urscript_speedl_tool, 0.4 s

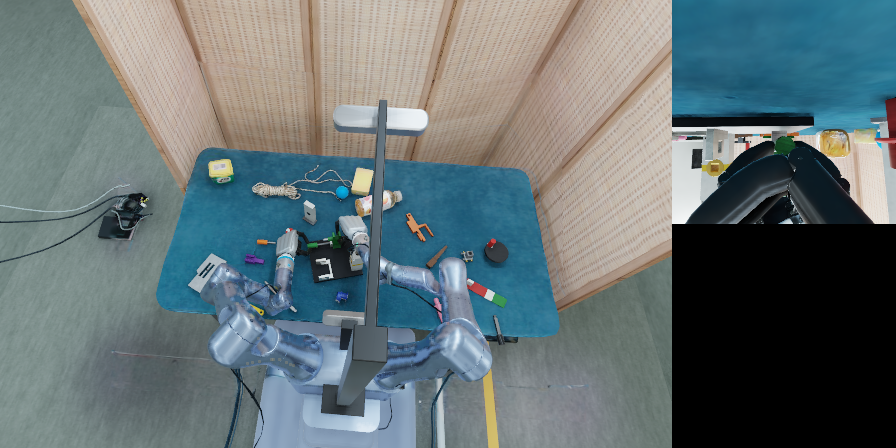R 31 1234 606, -69 71 -13, -19 0 98, 15, tips -28 100 105, -50 113 131, -52 87 95, -55 85 65, -70 83 53. L -76 1270 589, 85 47 23, -25 -2 97, 16, tips 19 102 111, 43 111 135, 38 76 82, 48 74 63, 62 70 51. Camera 1297, 2 88 47, 100 -2 0

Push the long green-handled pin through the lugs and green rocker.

speedl(in_tool([0.000, 0.000, 0.000, 0.00, 0.00, 0.00]), a=5) # right
rq_move(255) # right
set_thumb([0.000, 0.000, 0.000]) # right
set_index([0.000, 0.000, 0.000]) # right
set_middle([0.000, 0.000, 0.000]) # right
set_ring([0.000, 0.000, 0.000]) # right
set_little([0.000, 0.000, 0.000]) # right
speedl(in_tool([-0.004, -0.002, 0.009, 0.00, 0.00, 0.00]), a=5) # left
rq_move(255) # left
set_thumb([0.000, 0.000, 0.000]) # left
set_index([0.000, 0.000, 0.000]) # left
set_middle([0.000, 0.000, 0.000]) # left
set_ring([0.000, 0.000, 0.000]) # left
set_little([0.000, 0.000, 0.000]) # left
